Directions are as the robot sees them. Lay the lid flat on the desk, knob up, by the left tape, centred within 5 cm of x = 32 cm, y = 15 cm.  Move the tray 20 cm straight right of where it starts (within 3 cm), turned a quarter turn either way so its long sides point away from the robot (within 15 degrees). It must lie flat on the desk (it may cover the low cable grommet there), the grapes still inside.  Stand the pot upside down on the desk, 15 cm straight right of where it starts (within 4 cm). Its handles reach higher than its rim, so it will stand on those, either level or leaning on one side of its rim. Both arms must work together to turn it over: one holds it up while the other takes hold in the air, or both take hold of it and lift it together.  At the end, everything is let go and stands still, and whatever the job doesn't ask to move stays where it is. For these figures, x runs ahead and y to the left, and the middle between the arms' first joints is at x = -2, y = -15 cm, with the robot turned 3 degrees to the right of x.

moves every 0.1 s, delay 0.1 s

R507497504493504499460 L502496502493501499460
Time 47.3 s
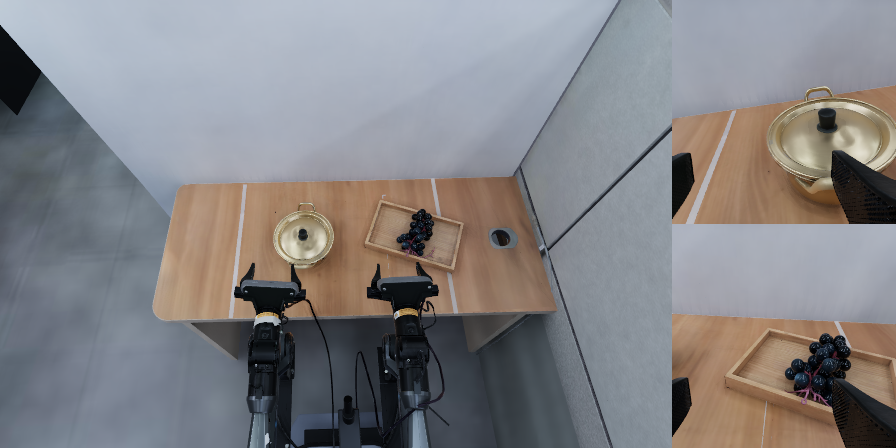C561 R534725345499531595600498502091 L456724346496525597599515500092

R514494507485507498460 L504492504487502498460
R520491511480509497460 L506488507482503497473
R523490514479510497475 L508487509481503496493
R525494516479510498488 L508489511480503496500
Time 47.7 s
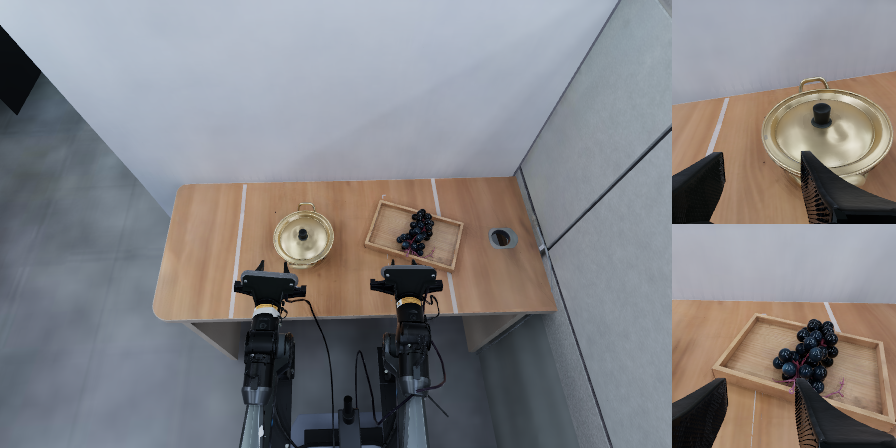C561 R537723348505546588600497495040 L458722347499539592599513496051

R527497517478510499500 L508491513480503497500
R530500519478510500500 L510493515479503497500
R532502520477509501500 L511494517479503498500
R534507520477508503500 L512496519479503498500
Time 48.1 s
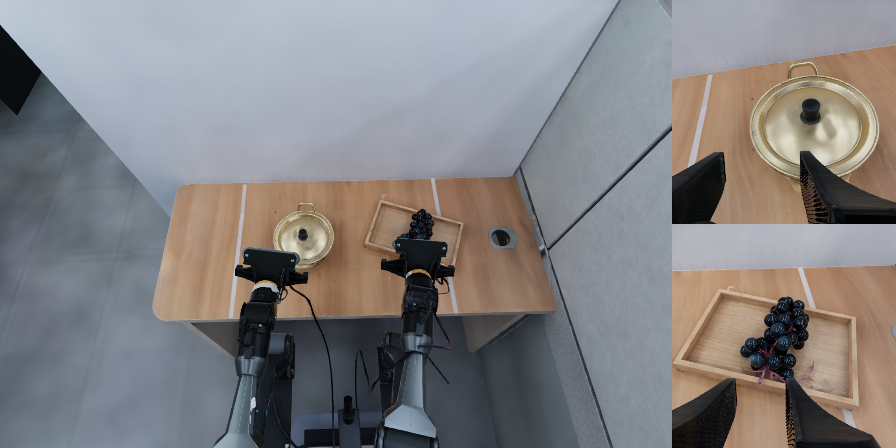C561 R546722353515567572599494485032 L460719351502559581599509490050

R535510520478508504500 L513498521480502498500
R535514519479508506500 L513501521480502499500
R536517517480507506500 L513503521481502499500
R527514512485505505500 L509503515486501499500
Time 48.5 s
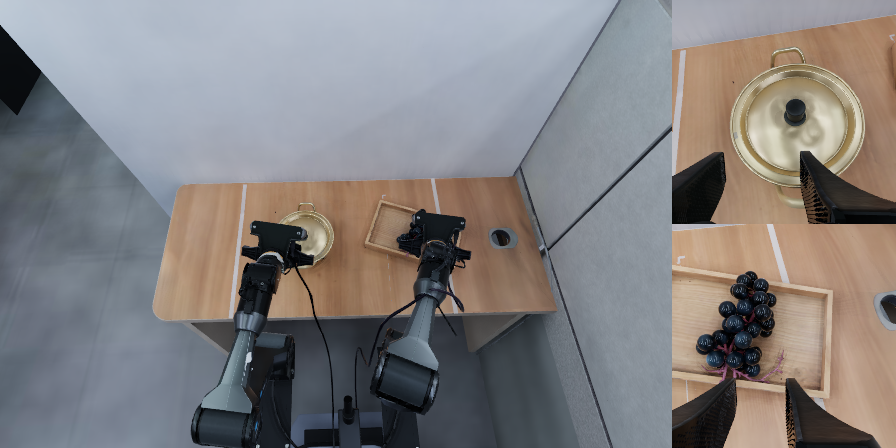C561 R558726360517584551597494476032 L464718357506576565599505486050

R526515509486504505500 L510505515487501500500
R527517508487505506500 L511507515486502499500
R528518508487505506500 L512506515486502499500
R523517506489504506500 L511506513488502500500
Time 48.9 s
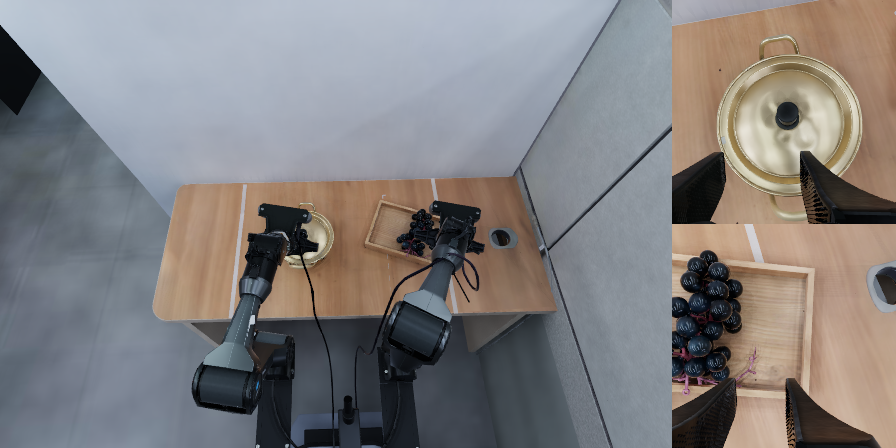C561 R568732364514593534596496471032 L467721363506585552599503484050

R519515503491503505500 L510506510490501500500
R515512502493502504500 L508505508493501500500
R512510501495502504500 L507504507494500499500
R510508501496502503500 L506503506495500499500
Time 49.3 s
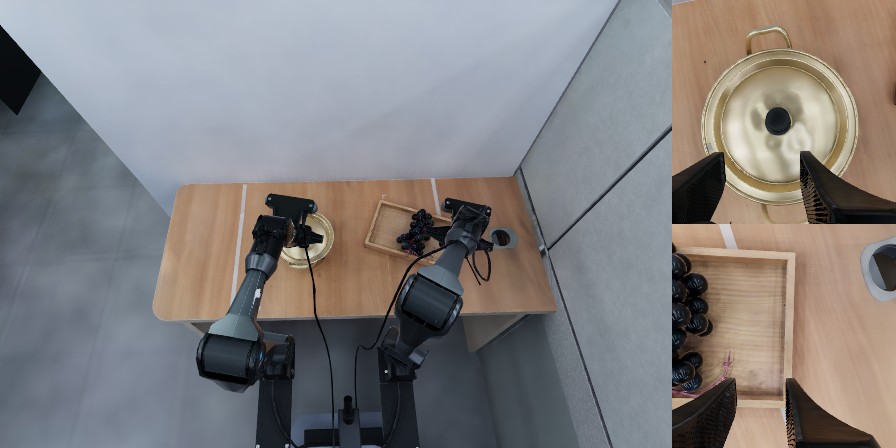C561 R574737365510596524595498468032 L469723366506590542598502482050

R509507501496501503500 L505503505495500499500
R508506501497501502500 L506503504496500499500
R508505501497501502500 L506503504496501499500
R508505501497501502500 L506502504496501499500
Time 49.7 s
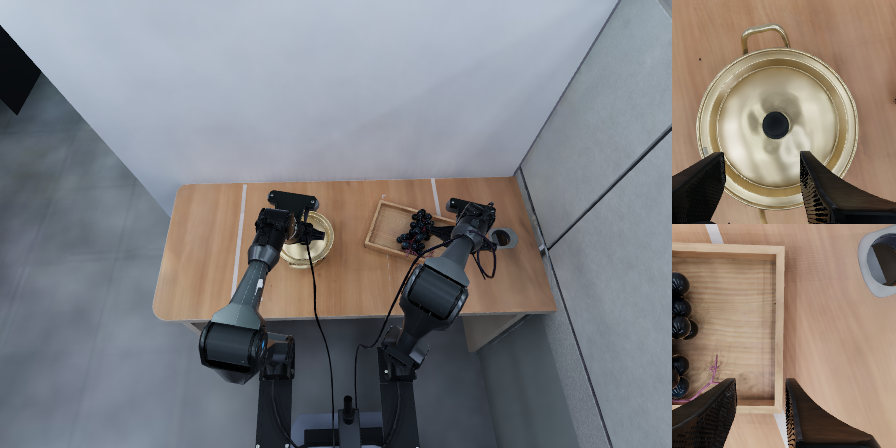C561 R576740365508598520594499467032 L470724368506592538598502482050

R507504501497501502500 L505502504496500499500
R504503500 L504501502
R502501500 L504500501
L504500501
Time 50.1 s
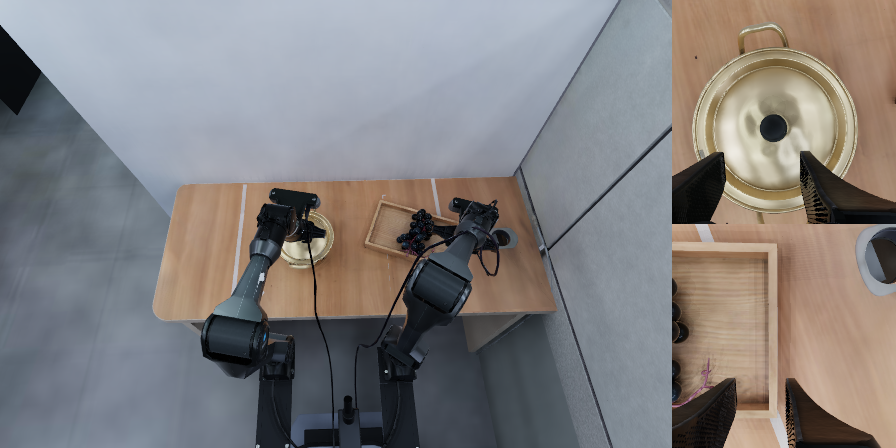C561 R578741365507598518594500466032 L470724368506593536598501482050

R502500500 L504500501
L503500501
L503500500
hold
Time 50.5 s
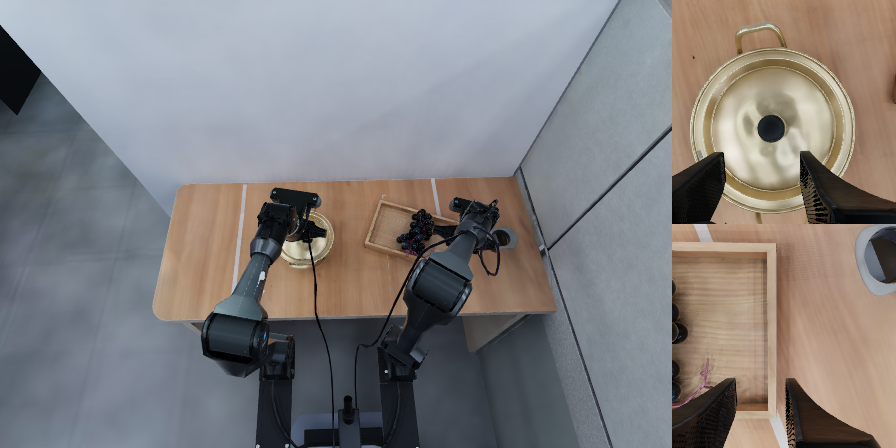C561 R578741365506598518594500465032 L471724369506593535598500481050

hold
hold
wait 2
R501510502 L501509505
R503520505 L502518510
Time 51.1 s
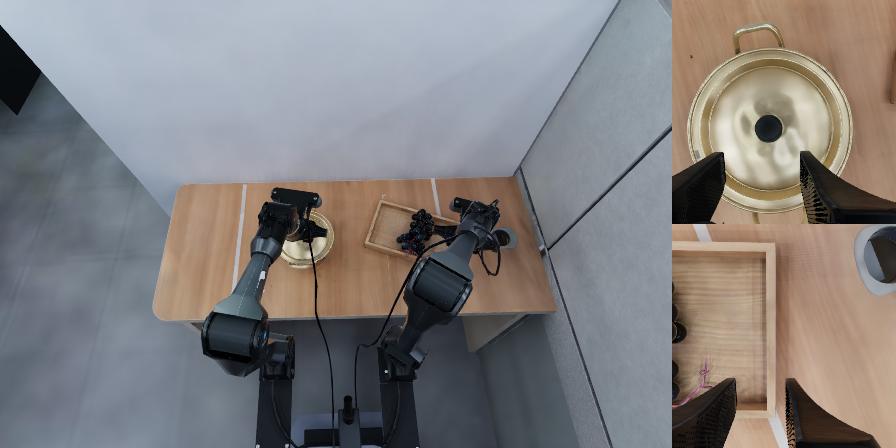C561 R578741365506598517594500466032 L471724369506594535598500482050

R503517505 L501516509
R502519505 L502518509501501500500
R502518505 L502518509
R502519505 L502519509
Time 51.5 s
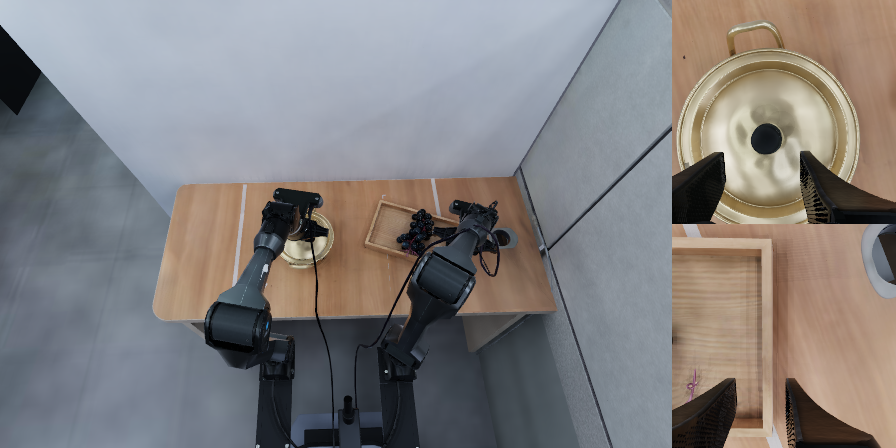C561 R579747367506598517594500466032 L472729371506594534598500482050

R501513503 L501514506
R501511503 L501511505
R500511503 L501510505
R500511503 L501511505
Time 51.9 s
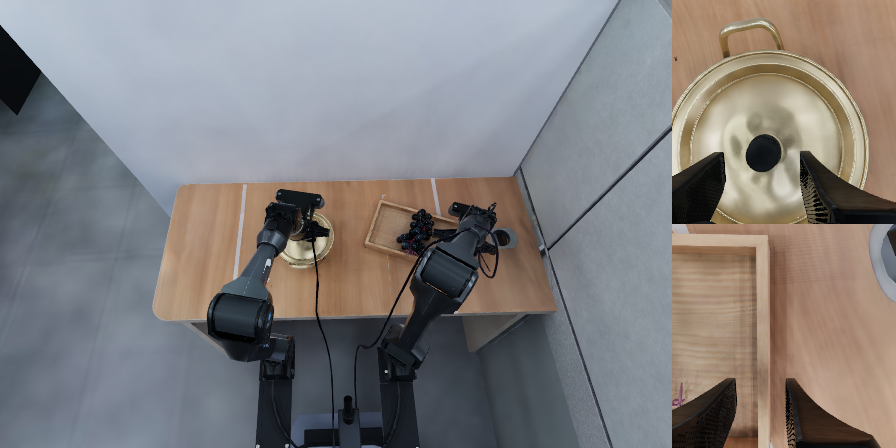C561 R580751368506598517594500466032 L473733373507594534598500482050

R500511503 L501511505
R500511503 L501511504
R500510503 L501511504
R499509502 L500509503
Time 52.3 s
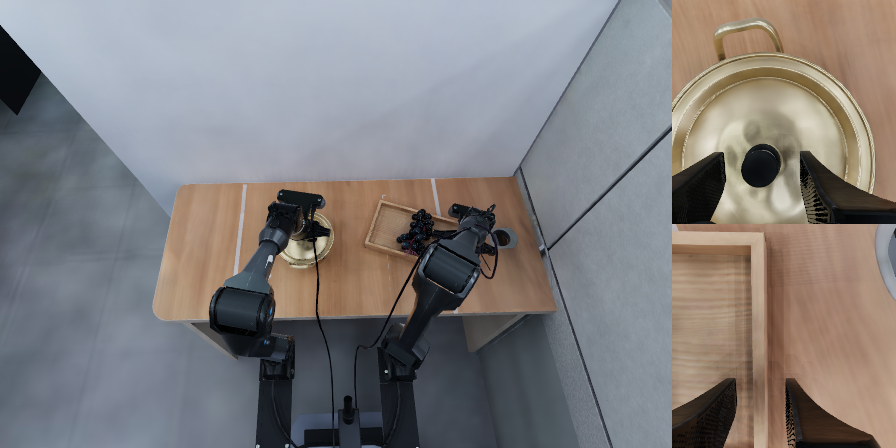C561 R581754369506598517594500465032 L473736375507594534598500481050

R499506501 L500506502
R498504501 L500504501
R498502500 L499503500
R498502500 L500503500
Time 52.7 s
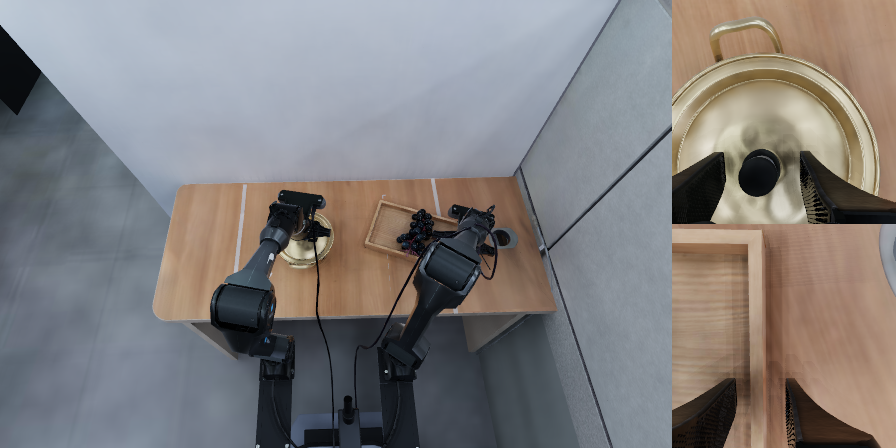C561 R581755369506598517594500465032 L473737375507594534598500481050

R498502500 L500503500
R498502500 L499503500
L500501500
hold
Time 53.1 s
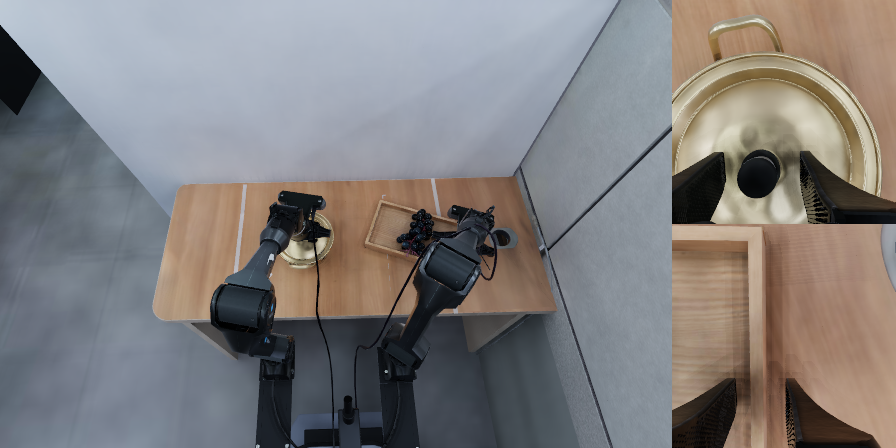C561 R581756369506598517594500465032 L473738375507594534598500481050

hold
hold
hold
R500499500500499500468 L500500500501500501460
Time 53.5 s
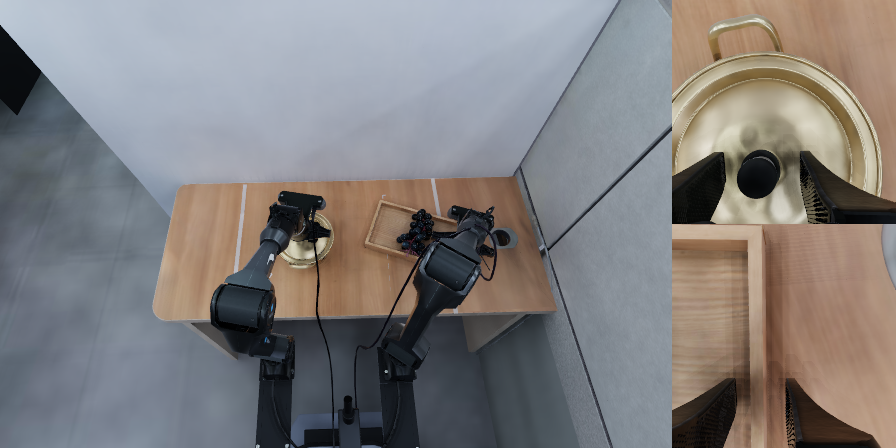C561 R581756369506598517594500465032 L473738375507594534598500481050

R500499500500499500468 L500500500501500501460
R500499500500499500483 L499500500501500501465
R500499500500500500494 L499499500500500500477
R500500500500500500493 L499499500500500500477
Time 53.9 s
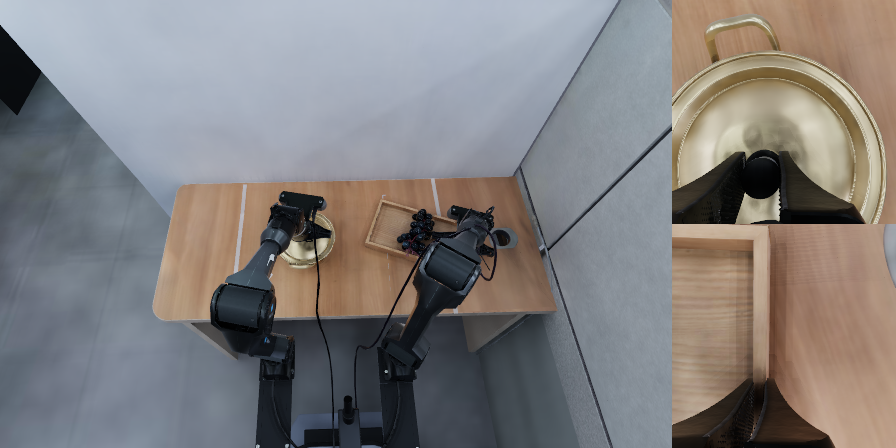C561 R580756369506598517594500466007 L473738375507594535598500481023

R500500500500500500493 L499499500500500500477
R503487496500505500493 L497488500
R507475492500509500493 L497475500
R510475487500516500493 L488467500500496500490
R516478485502522499493 L480462501501493500490
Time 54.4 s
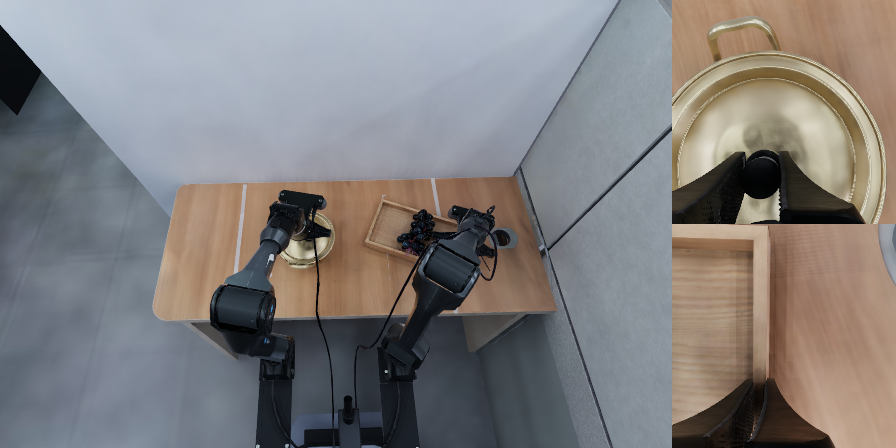C561 R580754367506599515593501463007 L473735375506594534598500481023

R518485486502524499493 L468470501501489500490
R516490485502524499493 L461480500500487500490
R511493488501518499493 L467487500500489500490
R509494489501517499493 L466490500501489500490
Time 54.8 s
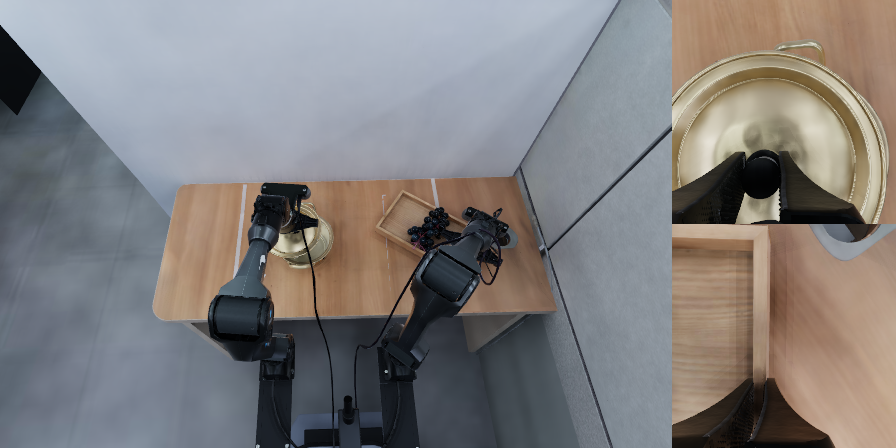C561 R585750362509599514581500442007 L463728376502594535600500493023

R510494489501518498493 L462491501501488500490
R509494491502517498493 L467491501501489500490
R510493491502518498493 L465491501501488500490
R510493492502519498493 L462493501501487499490
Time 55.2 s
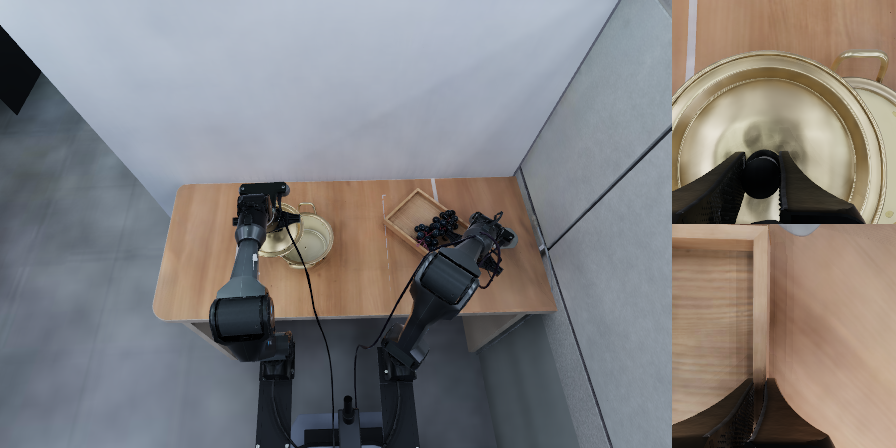C561 R586751358511599511570500429007 L451727376497594535600501507023

R510493494502517498493 L466494501500489499490
R509493494502518498493 L465497501500488499490
R509493494502519498493 L463498502500487499490
R508493495502517498493 L468499502500489499490
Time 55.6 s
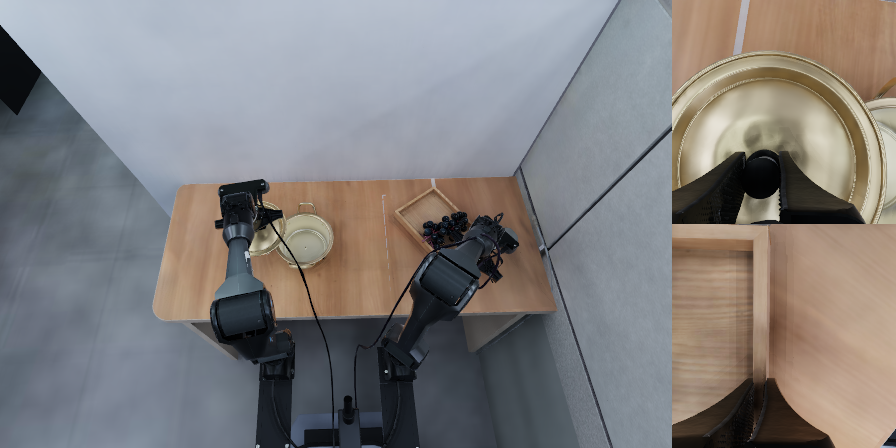C561 R587751356514599508556499417007 L439726376492593535598501520023

R508493496502518498493 L467504503500489499490
R508493496502519498493 L465510503501488499490
R507493497502516498493 L470510504501490500490
R508492499502517498493 L473517505502491500490
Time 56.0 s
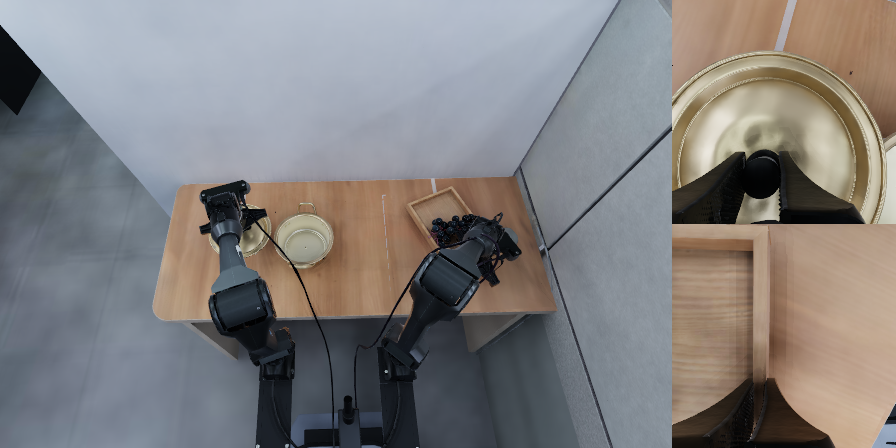C561 R588751354515599505539498408007 L428729376488594532594501533023

R508492500501519497493 L476526504502492500490
R508492501502517497493 L482526503501493500490
R509493504502518497493 L484531502501494499490
R508494506502518498493 L485532502501494500490
